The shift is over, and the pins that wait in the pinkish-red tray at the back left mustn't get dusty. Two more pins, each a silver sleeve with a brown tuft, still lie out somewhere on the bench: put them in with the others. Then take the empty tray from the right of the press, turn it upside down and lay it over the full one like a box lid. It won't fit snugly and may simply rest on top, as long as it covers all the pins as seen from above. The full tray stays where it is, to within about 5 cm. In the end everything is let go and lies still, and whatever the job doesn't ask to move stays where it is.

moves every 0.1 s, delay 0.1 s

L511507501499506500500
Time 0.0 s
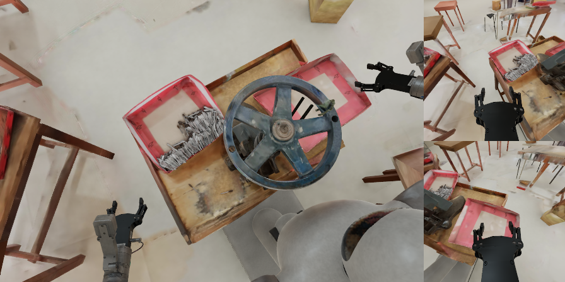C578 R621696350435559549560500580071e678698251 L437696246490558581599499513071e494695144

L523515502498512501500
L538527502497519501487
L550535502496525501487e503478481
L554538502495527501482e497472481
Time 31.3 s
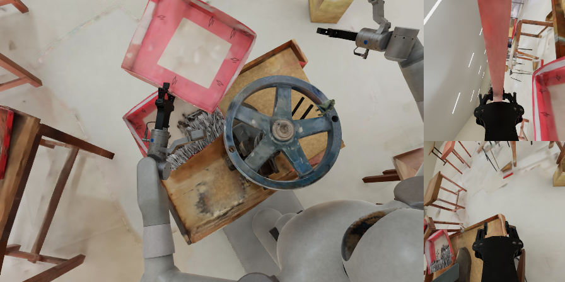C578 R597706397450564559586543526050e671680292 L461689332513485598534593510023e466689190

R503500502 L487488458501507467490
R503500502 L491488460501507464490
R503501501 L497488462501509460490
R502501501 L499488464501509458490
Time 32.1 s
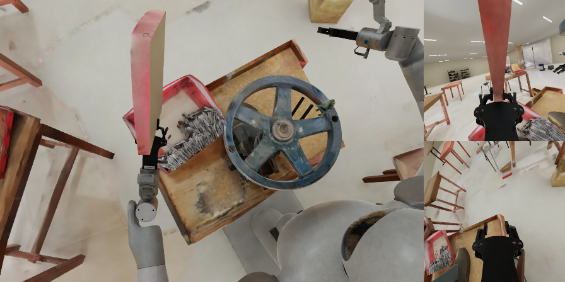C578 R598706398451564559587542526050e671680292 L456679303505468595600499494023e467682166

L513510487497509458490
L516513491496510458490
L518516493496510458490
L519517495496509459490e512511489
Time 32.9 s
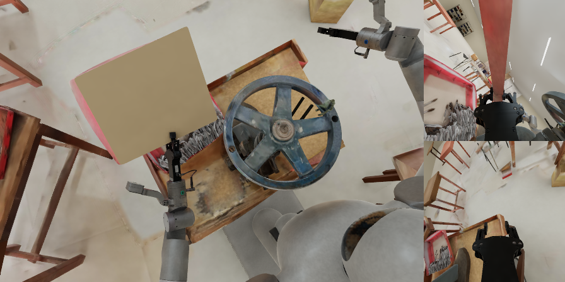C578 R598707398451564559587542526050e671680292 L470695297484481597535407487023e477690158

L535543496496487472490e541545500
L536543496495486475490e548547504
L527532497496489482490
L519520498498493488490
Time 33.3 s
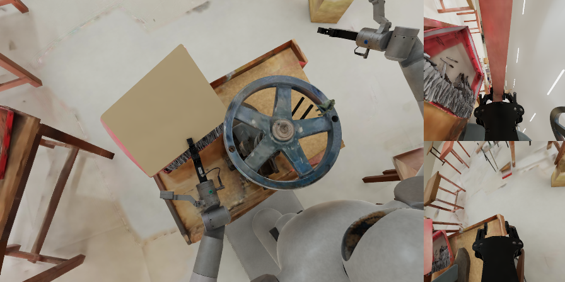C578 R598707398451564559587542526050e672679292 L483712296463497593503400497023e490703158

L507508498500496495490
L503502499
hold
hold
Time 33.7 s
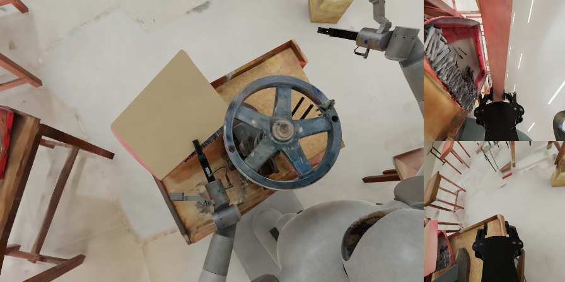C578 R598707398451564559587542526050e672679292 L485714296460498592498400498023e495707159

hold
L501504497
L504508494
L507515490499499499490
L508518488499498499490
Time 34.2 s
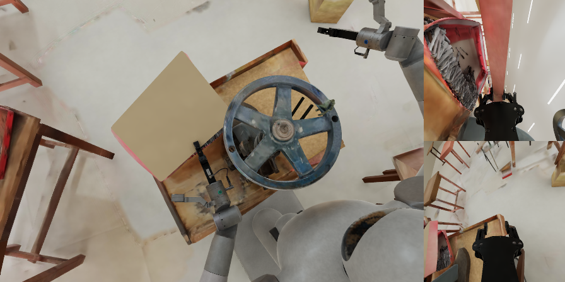C578 R598707398451564559587542526050e672679292 L486716294459498591498400497023e496707158

L506515490
L504511494
L502505497500499500519
L501503499500500500519
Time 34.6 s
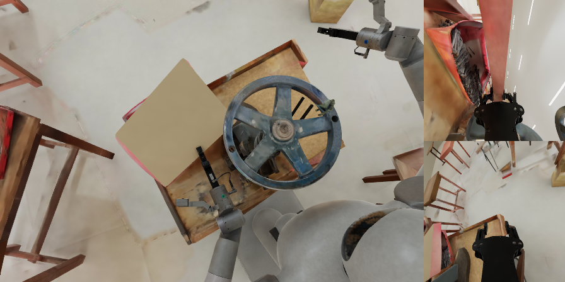C578 R598707398451564559587542526050e672679292 L488721291458499591498400497024e498707156

L499503501499500499532
L499505502498500499520
L499507501497500498515
L500511501496500496507
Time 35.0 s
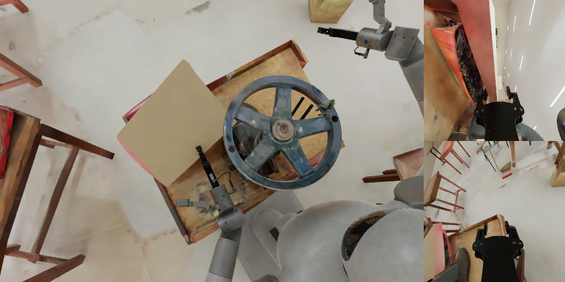C578 R598707398451564559587542526050e672679292 L487723291457502591496400500057e499708156

L500514501496500495508
L500514501495500495506
L500515501495500495508
L500514501495501495506e504502499
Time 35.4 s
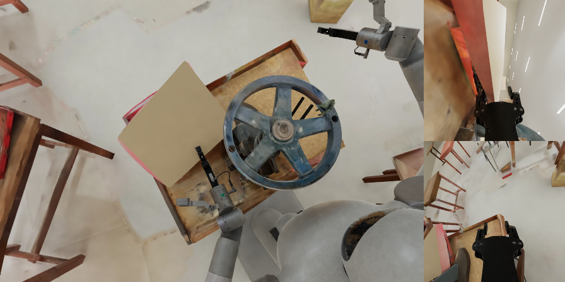C578 R598707398451564559587542526050e672679292 L487729291458511590489401507066e499708156

L500511501496501496505
L500507500498500497500
L501504500
L501502500
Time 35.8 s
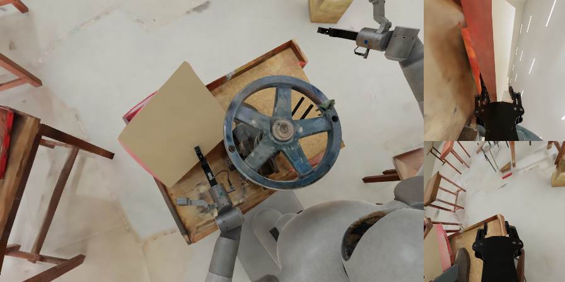C578 R598707398451564559587542526050e672679292 L487732291458516589485402511070e500708156

L502502500
L502502501
L502502501
L501501500
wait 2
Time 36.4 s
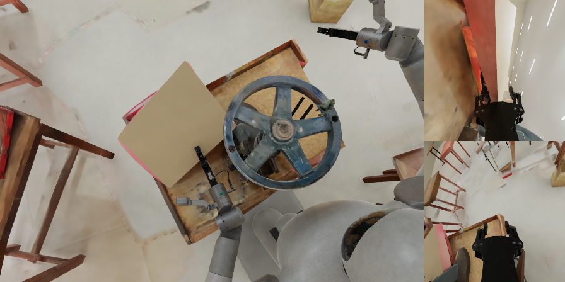C578 R598707398451564559587542526050e672679292 L487732292459516590485402511070e500708156

hold
L506499494
L511499489
L515498481499503500500
L517497475497507499500
L514496476495514497500
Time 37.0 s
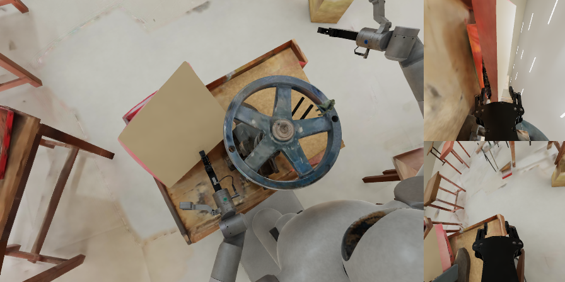C578 R598707398451564559587542526050e672679292 L493732285464519591484402513070e497702151

L508494479494519496500
L502493485496515499500
L501495490497510500500e489475488
L501498495498505500500e500490492
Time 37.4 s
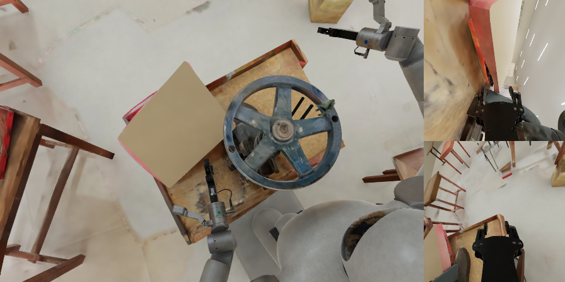C578 R598707398451564559587542526050e672679292 L496730279485526596484404523070e488689144

L498499498
hold
hold
hold
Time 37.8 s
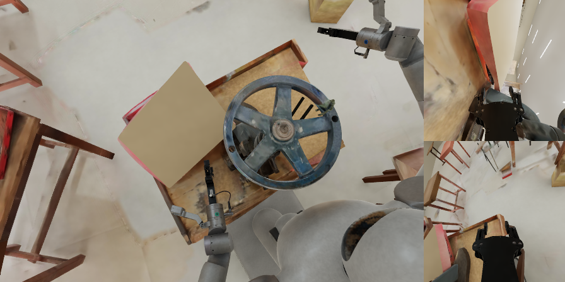C578 R598707398451564559587542526050e672679292 L496730278486526595484404524070e488687142

hold
hold
hold
hold
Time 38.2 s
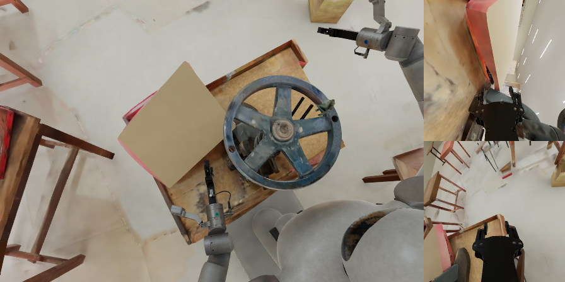C578 R598707398451564559587542526050e672679292 L496730278486526595484404524070e488687142

hold
hold
hold
hold
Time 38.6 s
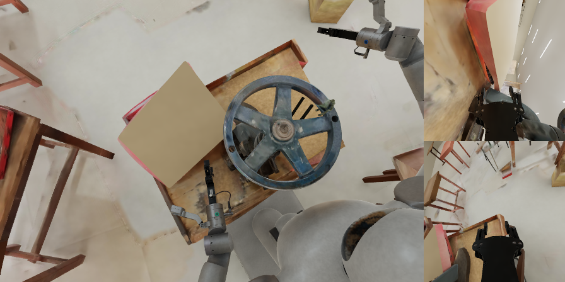C578 R598707398451564559587542526050e672679292 L496730278486526595484404524070e488687142

hold
hold
hold
hold
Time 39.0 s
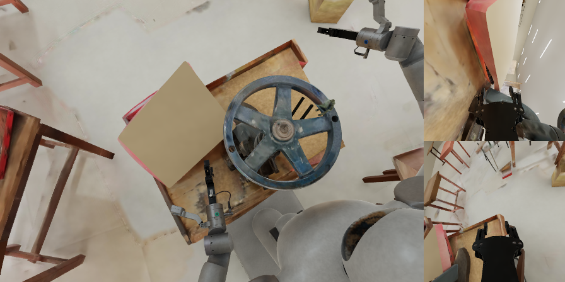C578 R598707398451564559587542526050e672679292 L496730278486526595484404524070e488687142

done
